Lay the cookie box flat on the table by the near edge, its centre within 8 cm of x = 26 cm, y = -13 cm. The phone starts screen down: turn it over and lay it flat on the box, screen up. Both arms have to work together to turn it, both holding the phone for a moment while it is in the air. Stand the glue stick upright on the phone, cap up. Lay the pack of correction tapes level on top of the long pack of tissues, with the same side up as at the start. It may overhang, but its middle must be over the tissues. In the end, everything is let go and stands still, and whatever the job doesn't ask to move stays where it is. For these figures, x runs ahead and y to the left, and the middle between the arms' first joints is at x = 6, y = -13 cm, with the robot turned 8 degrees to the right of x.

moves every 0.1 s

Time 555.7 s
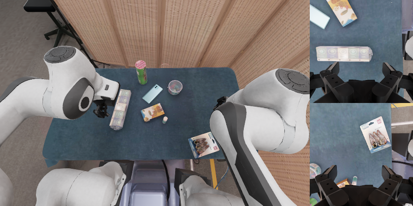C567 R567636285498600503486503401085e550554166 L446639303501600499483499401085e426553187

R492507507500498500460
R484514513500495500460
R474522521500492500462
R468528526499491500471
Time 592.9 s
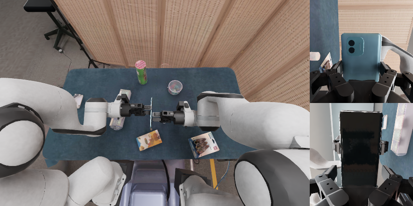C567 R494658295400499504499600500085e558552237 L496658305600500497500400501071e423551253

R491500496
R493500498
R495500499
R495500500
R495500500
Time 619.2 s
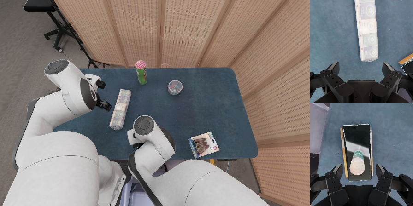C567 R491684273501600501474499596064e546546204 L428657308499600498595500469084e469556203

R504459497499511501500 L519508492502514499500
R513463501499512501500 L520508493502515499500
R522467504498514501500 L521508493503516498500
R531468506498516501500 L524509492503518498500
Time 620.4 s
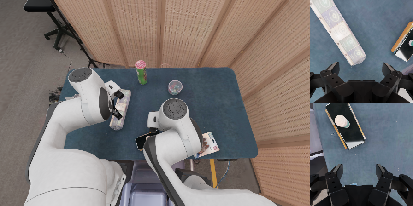C567 R514667281501600501510499599064e554547183 L443660303499600497575499434084e465558193

R534490507499512501500 L519509496504514499500
R536490507499512501500 L520510496504514499500
R538490507499513500500 L521510495503516498500
R543489508499514500500 L524511495503518498500
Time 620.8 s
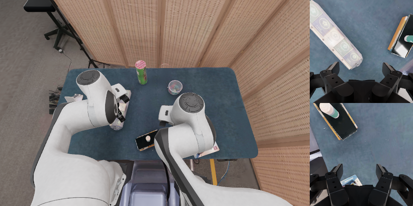C567 R527664285501600501525498597064e554548181 L450661301499600497563498422084e464558190

R534491505499511500500 L520510496503514498500
R535491503498512501500 L521511496504514498500
R537490501498513501500 L522511496503516498500
R543488502498515501500 L524512495503518498500
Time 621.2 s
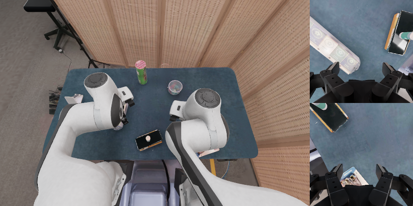C567 R538662287501600501538499593064e554548179 L455662299498600497551498414084e462558188

R534490501499512501500 L520511496503514498500
R535489499499512501500 L521512496503514498500
R537488496499513500500 L522513496503515497500
R543487494499515500500 L525513495502517497500
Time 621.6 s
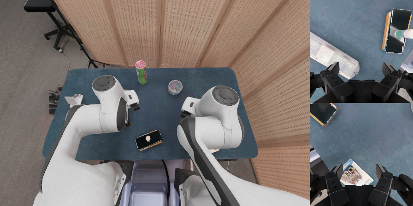C567 R548660287501600501548499588064e553549177 L460663298498600498540499409084e460559187

R534489495499512501500 L521512496502514497500e495499498
R535489492499512501500 L522512496502515497500e495499499
R536489490499513501500 L523512496502516497500
R542488488499514501500 L525512496502518497500
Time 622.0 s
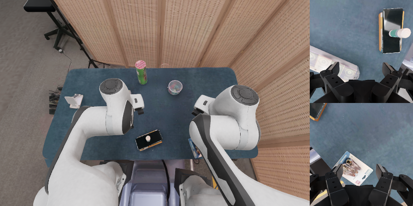C567 R562657286502600501561498579064e552550174 L466665296498600498525499403084e459559186

R533489490499511501500 L522511497502514497500
R534489488499512502500 L523511496502514497500
R535489486499513502500 L525511496502516497500
R540488484499515501500 L528512496502518497500
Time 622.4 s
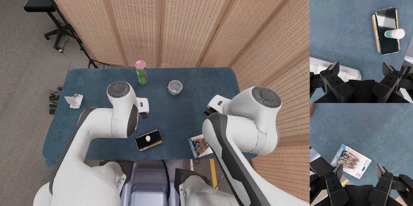C567 R573655283502600501571498571064e550551172 L471667294497600499511499401084e457558186

R532489486499512501500 L524511497502514497500
R533488485499512501500 L525510497501514496500
R534487484499513502500 L526510497501515496500
R539486482499515502500 L529510496501517496500
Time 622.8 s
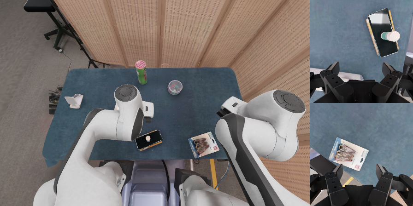C567 R582653279502600501578498562064e548552170 L475668293497600499499499400084e455557186

R532488485499512502500 L526509497501514496500
R533488484499512502500 L527509497501515496500
R534488482499513501500 L528509497500516496500
R538487479499514501500 L530510496500518496500
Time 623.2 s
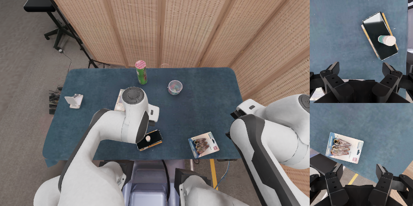C567 R594650274502600500587498550064e546553168 L481669291497600500482499402084e454556187

R530488483499511502500 L526509496500514496500e497494511
R531488482499512502500 L526510496500514496500e497494512
R533488480499513502500 L527510496501516496500
R538487477499515502500 L530510496501518496500
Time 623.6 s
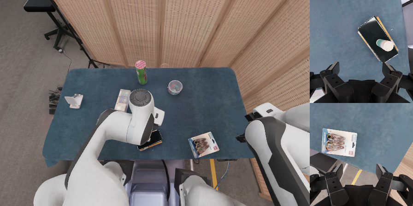C567 R603648269502600500592498540064e544553168 L486671290497600499470499405084e454555189

R530489481499512502500 L526508496501514496500
R531489480499512502500 L527509495500514496500
R532489479499513502500 L527509495500515497500
R537488476499515502500 L529510494500517497500
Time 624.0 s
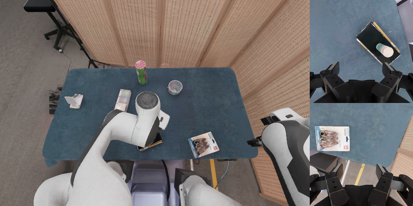C567 R614645262502600501597498526064e542554168 L493672288498600500455499410084e453554191

R531490481499512502500 L525509495500514497500
R532491480499512502500 L525509495500515497500
R534492479498513502500 L525509496500517497500
R538491475498515503500 L527509495500519498500
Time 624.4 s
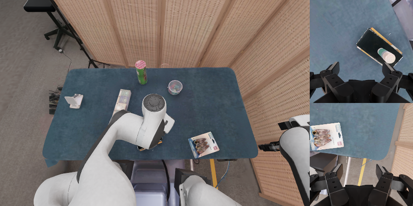C567 R623642255503600502599497513064e541553169 L498673286498600500443499418084e453553194

R532493480498512503500 L523508496500515498500
R532493480498511503500 L529510494500518498500
R532494480498512503500 L534511493500522497500
R524496485497509503500 L540513490500527497500
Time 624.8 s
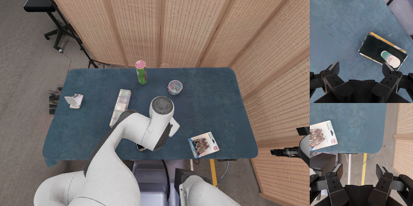C567 R631641250503600502600497502064e541553171 L504675285498600500432499427084e453551198

R516497490497506503500 L544513489499529497500
R508499496497503502500 L545514488499529497500
R504500499498501502500 L546514489498529497500
R503500499 L545514490498529497500
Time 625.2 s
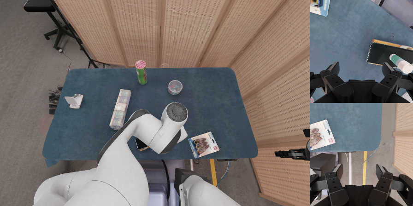C567 R634640248502600501600498498064e542552172 L516678281496600502412498452084e453549207

R503500499 L545513490497529496500
R503500499 L546513490497529496500
R502500500 L547513489496529495500
L548512487495528495500
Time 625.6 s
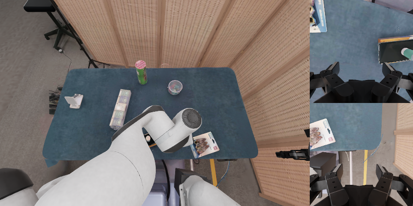C567 R635640247501600499600499497064e543551173 L525681281493600507402494480084e453548222

L552511484493527493500
L556511480490526492500
L555514475489526493500
L550518472490526496500
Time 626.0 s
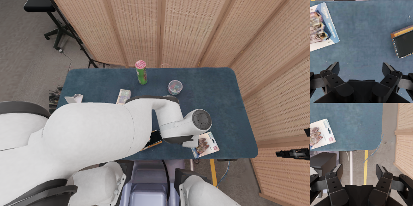C567 R635640247500600499600500497064e544551174 L536681280498600506400498505084e448550245

L547517472492527498500
L546516474494528499500
L546515477495529500500
L546515478495530500500
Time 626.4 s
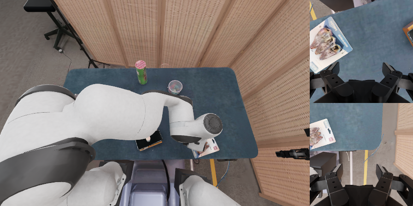C567 R635640248500600499600500498064e544551174 L549685275500600504406499534084e452557259

L546516479495530500500
L546517479495530500500
L546519479495530500500
L545522478495530501500
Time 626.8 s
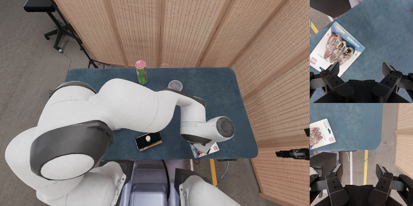C567 R635640248500600499600500498064e544551174 L560687272501600504419498559084e459563266

L545524478495531501500
L543529478495531501500
L541532478495531500500
L535536480496529500500
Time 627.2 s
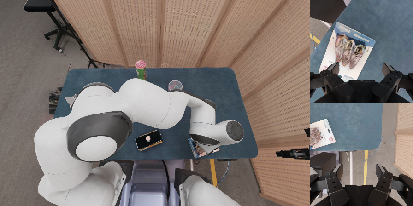C567 R635640248501600499600499498064e544551174 L569692270500600503436497577084e465571271

L529536482496526500500
L524533483496522500500
L519524484496516500500
L515520485497511500500
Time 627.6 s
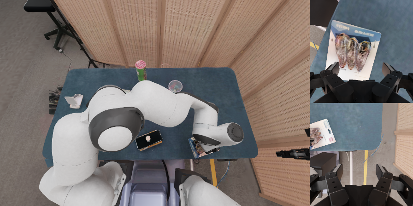C567 R635640248501600500600499498064e544551173 L574700268500600502454498589084e471579275

L513518486497508500500
L511517486498507500500
L511517486498506500500
L511517485498506500500
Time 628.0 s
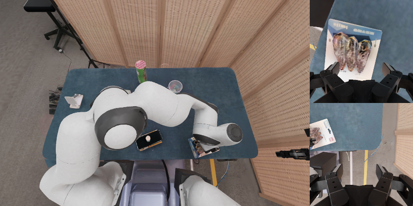C567 R635640247500600499600500498064e544551173 L575703269500600502457498590084e473581276

L511516485497506499500
L511516485497506499500
L511514485497505499500
L511512485497505499500
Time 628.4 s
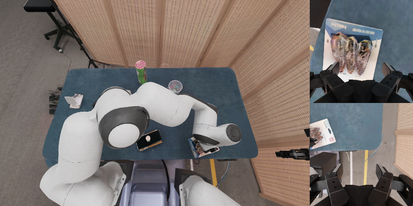C567 R635640247500600500600500498064e544551173 L575706269499600502459498591084e474583277

L511509484497504499500
L510507484498504499500
L510507485498504499500
L509506485498504499500
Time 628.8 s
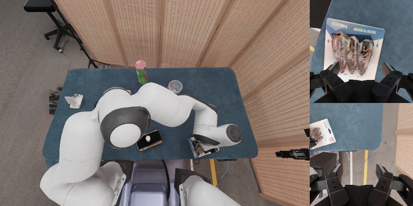C567 R635640247500600500600500498064e544551173 L576707268499600501460498592084e475584277

L508506487498503499500
L506505491498502499500
L504503496
L502501500
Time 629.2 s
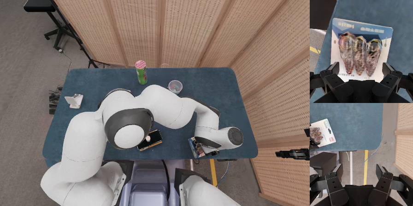C567 R635640247500600500600500498064e544551173 L578708265499600500462500593084e477585277

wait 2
L499498500
L499498499
L498498499
L498498499
L498498499
L498498499
L498498499
L498498499
L498498499
L498499499
L498499499
L498500499
